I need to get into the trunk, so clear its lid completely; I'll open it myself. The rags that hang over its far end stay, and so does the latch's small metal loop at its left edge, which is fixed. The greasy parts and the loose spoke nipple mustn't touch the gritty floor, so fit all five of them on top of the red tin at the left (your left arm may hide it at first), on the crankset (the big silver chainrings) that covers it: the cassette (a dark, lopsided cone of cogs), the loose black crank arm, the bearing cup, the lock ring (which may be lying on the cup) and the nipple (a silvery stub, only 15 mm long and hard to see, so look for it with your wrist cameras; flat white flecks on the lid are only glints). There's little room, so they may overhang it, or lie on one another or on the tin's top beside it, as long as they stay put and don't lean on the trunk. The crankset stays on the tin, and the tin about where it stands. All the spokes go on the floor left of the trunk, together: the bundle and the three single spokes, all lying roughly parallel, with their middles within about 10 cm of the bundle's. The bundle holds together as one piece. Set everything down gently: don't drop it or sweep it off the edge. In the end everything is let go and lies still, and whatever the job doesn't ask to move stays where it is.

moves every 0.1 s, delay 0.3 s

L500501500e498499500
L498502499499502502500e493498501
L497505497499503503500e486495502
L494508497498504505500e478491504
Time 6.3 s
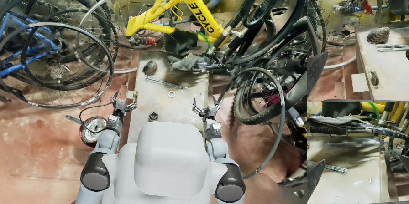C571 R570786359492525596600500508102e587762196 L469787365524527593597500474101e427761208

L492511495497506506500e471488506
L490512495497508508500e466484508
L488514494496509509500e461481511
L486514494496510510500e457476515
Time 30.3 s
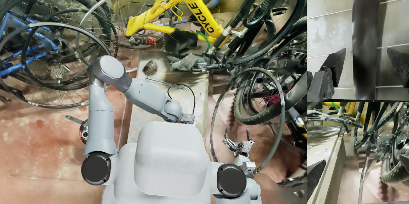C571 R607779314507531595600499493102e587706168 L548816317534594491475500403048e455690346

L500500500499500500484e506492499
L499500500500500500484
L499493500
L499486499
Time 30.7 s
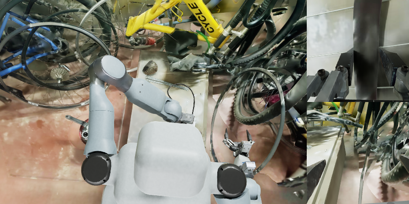C571 R607779314507531595600499493102e587706168 L549816317534594491475500403035e455689346

L502480499
L504477499e502476496
L503485498e504482497
L502494499
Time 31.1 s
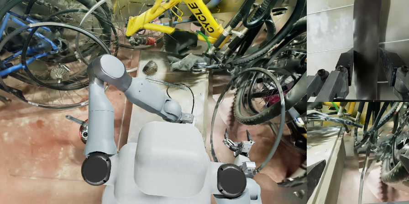C571 R607779314507531595600499493102e587706168 L547813318533594492475500403035e455686346

L501499497
L502499497
L502498497
L502498498
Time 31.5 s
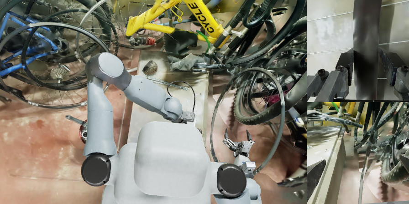C571 R607779314507531595600499493102e587706168 L548809318533594492476500403034e455682345

hold
hold
hold
hold
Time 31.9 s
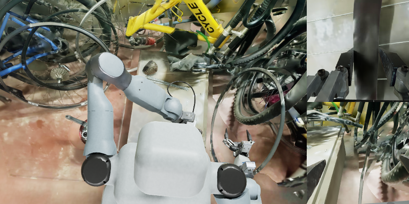C571 R607779314507531595600499493102e587706168 L548809317534594491475500403034e455682345

L492500499500504500490
L485500499500507500490
L467500501500513501490
L454500500500519501490
L444501501500521501490
L442501500500522501490
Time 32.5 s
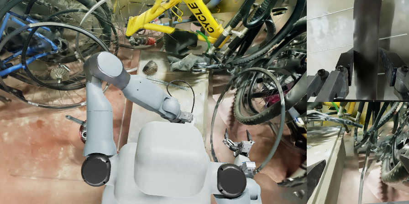C571 R607779314507531595600499493102e587706168 L543808316533593487463500407034e452678344

L442501501500522501490e468487489
L443500500500522501490e468490489
L444501499500522500490
L444501499500522500490
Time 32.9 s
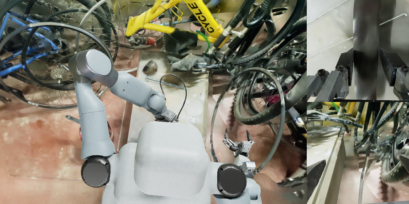C571 R607779314507531595600499493102e587706168 L520809317526594477434500425034e443669340

L443502500500522501490
L444502500500522501490
L445501499500522501490
L444502499500522501490
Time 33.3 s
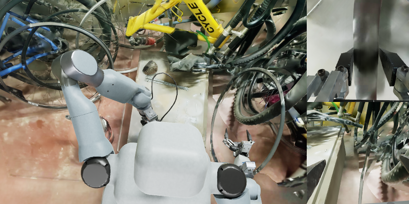C571 R607779314507531595600499493102e587706168 L497809316517594470413500452034e433665336

L445502499500522500490
L445503498499522500490
L445503498499522500490
L446504499500521501490
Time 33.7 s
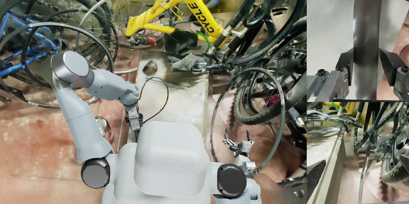C571 R607779314507531595600499493102e587706168 L475810316505594466401500485034e427661332

L446504499500521501490
L447504497499522500490
L447505496499521500490
L447507496500521500490
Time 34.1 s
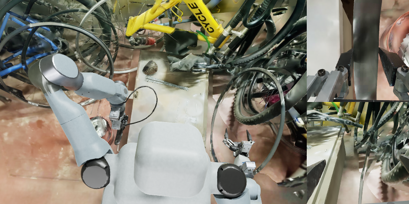C571 R607779314507531595600499493102e587706168 L452811317492594466402499519034e418661328

L455511496499518499490e499497497
L464514495499514499490e513496507
L472532499500510501490
L483550498499505501490
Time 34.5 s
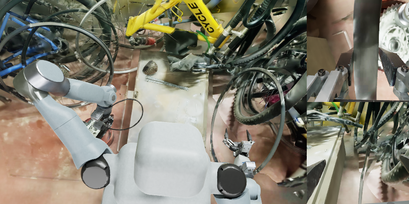C571 R607779314507531595600499493102e587706168 L432815316484594469413501549034e411664324

L494546496e522537530
L499534499e525526524
L497521500
L496515498
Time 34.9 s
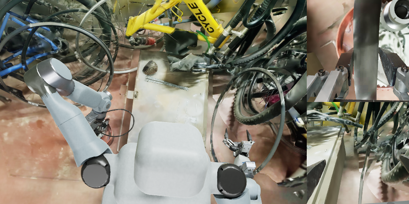C571 R607779314507531595600499493102e587706168 L424830316480594471418501557034e415670330

L499508500500499500514
L501504501501500500514e512501506
L501502501501500500512e512499505
L499501498
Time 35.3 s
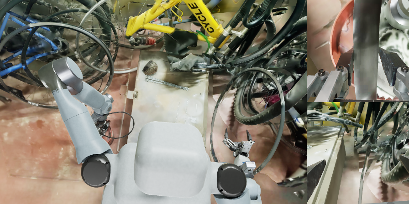C571 R607779314507531595600499493102e587706168 L423836316479593471418500557035e421676336

L499501497
hold
hold
hold
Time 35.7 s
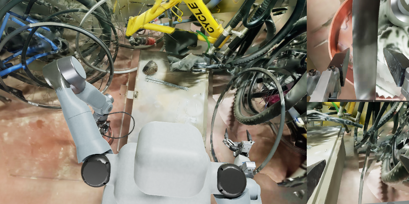C571 R607779314507531595600499493102e587706168 L424836317479594472418499558047e423676336

hold
L500491500
L500481500
L500468502
L500460501e510459488
L502448507e516446482
L503439512502500499500
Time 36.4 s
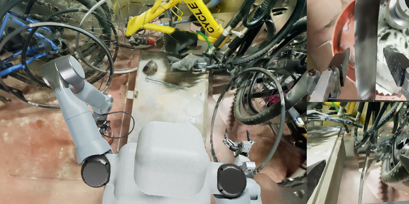C571 R607779314507531595600499493102e587706168 L424829316479594471418500557047e423669334

L511455530505500498511
L518476542507500497511e524474492
L526491556508501495518e529488504
L526496564510501495513
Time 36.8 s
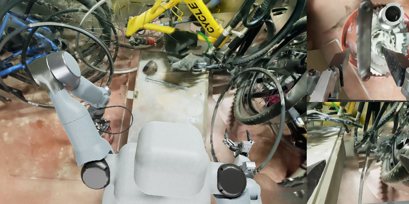C571 R607779314507531595600499493102e587706168 L426810320481594473418500557050e428652328

L530500566510501494516
L533500564510501493511
L535500563511500493514e513506508
L537499561511500494510e513507509
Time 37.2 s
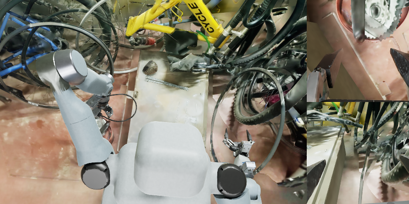C571 R607779314507531595600499493102e587706168 L437807342489598484418500558070e434648327

L539499559510501494512
L540499559510501493508
L542499559511501493509
L544499557511501493506
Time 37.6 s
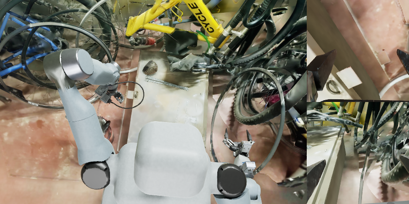C571 R607779314507531595600499493102e587706168 L452808365498600497418500558085e438651330

L545499555511501493507e500519511
L545499554512501492505e498521511
L547499552512500491505
L547499551511500492500
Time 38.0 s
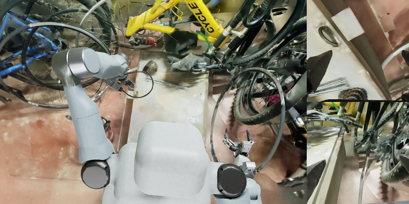C571 R607779314507531595600499493102e587706168 L469808386508599512419500559095e440657335

L548499548510501493500
L547498546511501493500e506526512
L535498534508500494500e499523508
L524499522505499495500
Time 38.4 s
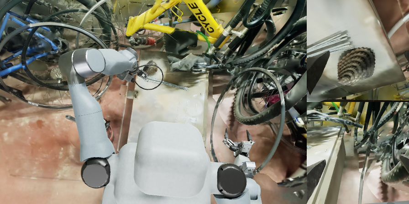C571 R607779314507531595600499493102e587706168 L488808406520594526420501559099e442665339

L511499514503499498500
L504498506
L502498503
L501498502
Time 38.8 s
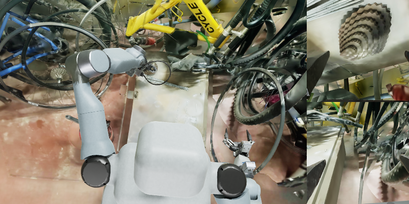C571 R607779314507531595600499493102e587706168 L498808415526590534419501559099e443671341

L501498502
L501498502
L501499502
hold
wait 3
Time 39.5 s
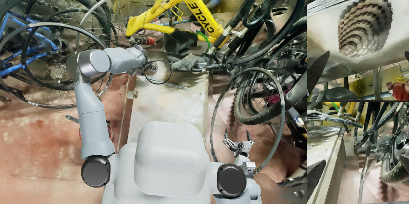C571 R607779314507531595600499493102e587706168 L499808416526590534419500559099e444672342

L501508499
L502517499
L502526499
L501528500e496526506
L500520500e492522504
L500512499
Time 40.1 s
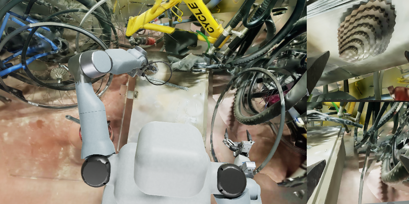C571 R607779314507531595600499493102e587706168 L500813416526590534419501559099e444676343

L500504501500499500462
L499502501500499500462
L499500500500500500471e491506499
L500500499500500500481e489506499
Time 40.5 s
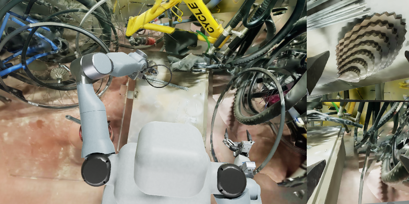C571 R607779314507531595600499493102e587706168 L500819416525590534419500559091e443682344

L500493499500499499481
L501486499500500500481
L500480501
L499478504
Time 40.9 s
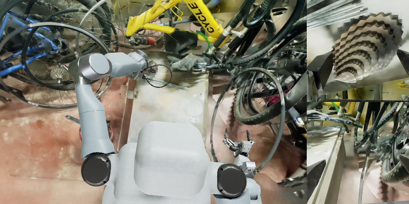C571 R607779314507531595600499493102e587706168 L500818415525591534419500558082e441682344

L499486503
L500493502e492500498
L501497501e493503499
L501498501
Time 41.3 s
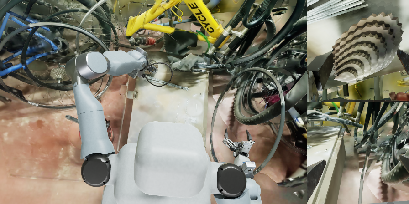C571 R607779314507531595600499493102e587706168 L499812415525591534419500559082e440679343

hold
L500498501
hold
hold
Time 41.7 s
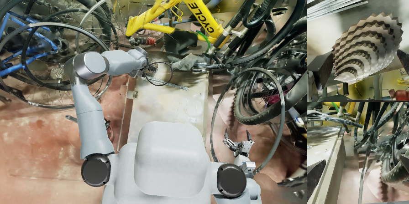C571 R607779314507531595600499493102e587706168 L499812415525591534419500559082e439679343

hold
hold
hold
L497494495
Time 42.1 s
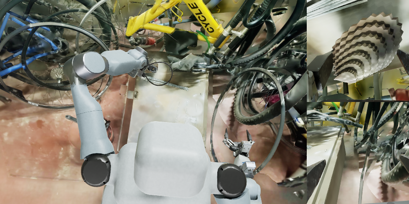C571 R607779314507531595600499493102e587706168 L500811415525591534419500559082e437678342

L493489490500501500490
L482488474500503499490
L471491459501504500490
L463498445499504500490
L464501440498505500490
L462501442499504500490
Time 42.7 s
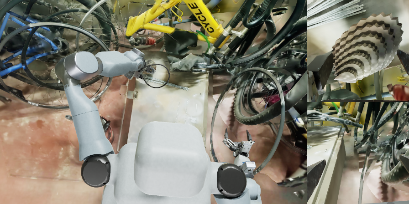C571 R607779314507531595600499493102e587706168 L492807407526590535421499561082e429673338

L462502442499504500490
L461503443499504500490
L460503444499504500490e471485470
L458503446499504500490e474486469
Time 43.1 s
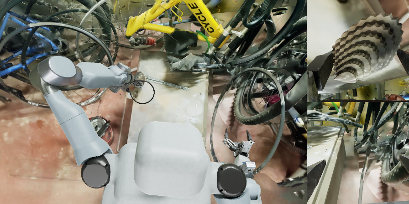C571 R607779314507531595600499493102e587706168 L477808385528590533425499566082e414666328

L455504447499504500490
L453506449499503500490
L452507450498503500490
L449508454498503500490
